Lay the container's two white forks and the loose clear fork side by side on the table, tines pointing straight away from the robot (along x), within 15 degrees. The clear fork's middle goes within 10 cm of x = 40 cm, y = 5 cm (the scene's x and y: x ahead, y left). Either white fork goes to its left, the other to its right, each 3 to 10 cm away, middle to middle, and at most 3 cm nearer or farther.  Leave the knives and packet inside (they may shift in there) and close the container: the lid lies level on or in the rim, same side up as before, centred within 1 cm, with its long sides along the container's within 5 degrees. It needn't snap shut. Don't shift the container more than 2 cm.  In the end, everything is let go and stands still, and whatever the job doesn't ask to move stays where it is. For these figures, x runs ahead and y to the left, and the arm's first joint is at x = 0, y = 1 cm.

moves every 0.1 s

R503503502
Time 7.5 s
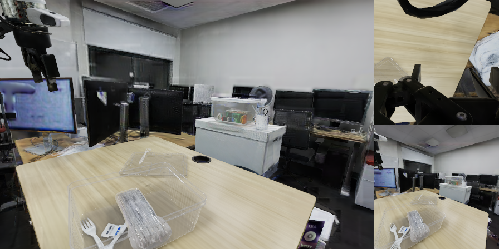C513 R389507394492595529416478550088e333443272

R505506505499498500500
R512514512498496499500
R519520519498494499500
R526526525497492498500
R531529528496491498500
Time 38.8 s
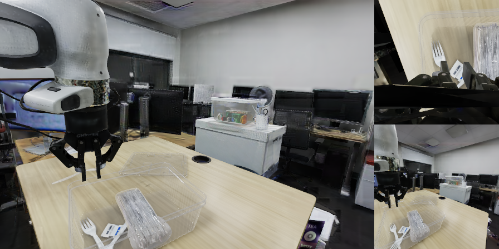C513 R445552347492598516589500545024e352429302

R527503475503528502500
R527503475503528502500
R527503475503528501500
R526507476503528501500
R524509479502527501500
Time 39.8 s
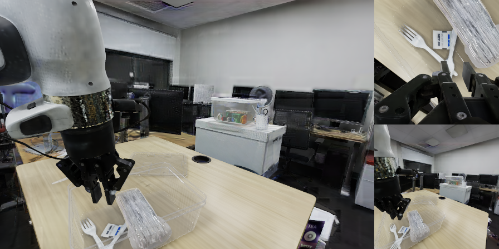C513 R458556333502597522600500490024e358428306

R507511494501510500500
R505510495501509500500
R503511496502509500500
R503511496502509500500
R502511496502508500500
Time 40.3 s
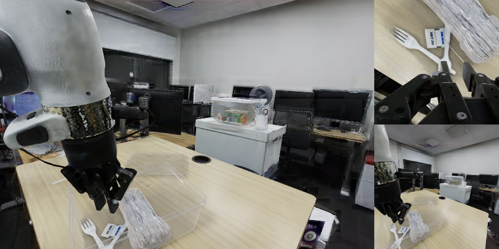C513 R460559332505597523598500480024e361428307

R501508497501506500500
R500506498501504500500
R499504499
R499503500
R499503500
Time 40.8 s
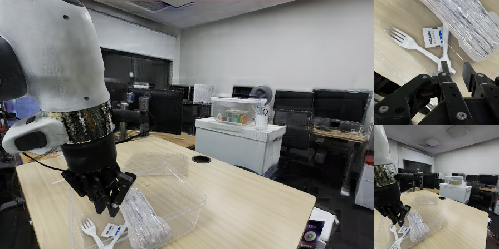C513 R461560331505597523597500477024e362428308

R499502500
R499502500
hold
hold
hold
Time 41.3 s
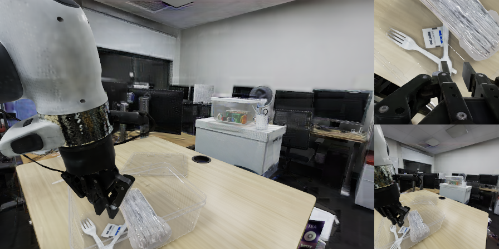C513 R460561331506597524597501475024e362428308

hold
hold
hold
hold
hold
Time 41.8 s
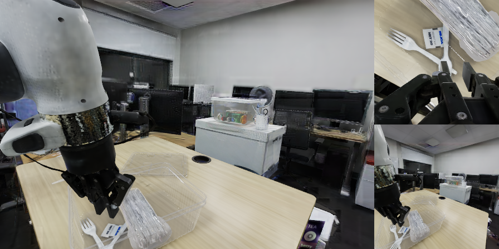C513 R460561331506597524597500476024e362428308

hold
R500505501
R501510504
R501520508500499500500
R501530513499498500500
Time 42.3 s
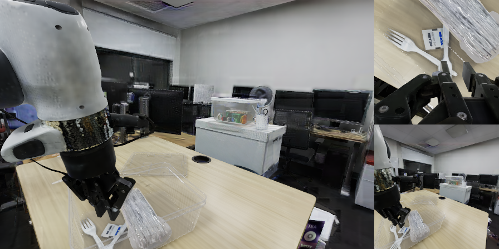C513 R460564332506597525597500476024e364429310

R501536515
R502537515498497501500
R503530511498498501500
R505525509
R507519508
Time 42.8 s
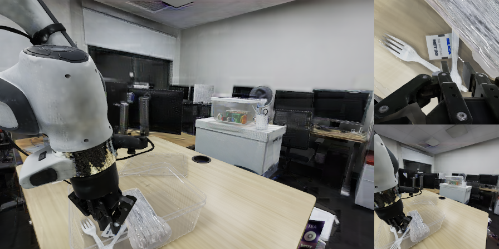C513 R459576336505597524597500478024e374430317

R508515508
R507513507
R507511507
R507510506
R507508506
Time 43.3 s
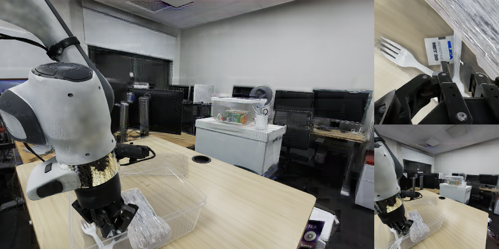C513 R460581337505597523597501478024e379432322

R507506506
R506505505
R506503505
R505502505
R506501505
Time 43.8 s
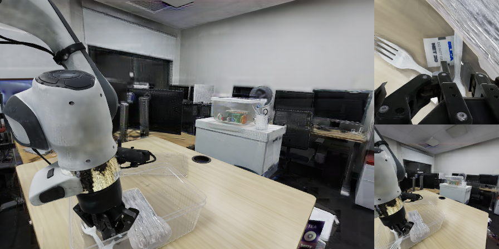C513 R460583337505597523597501478024e381433323

R506501505
R506500505
R505499505
R505499505
R505498505
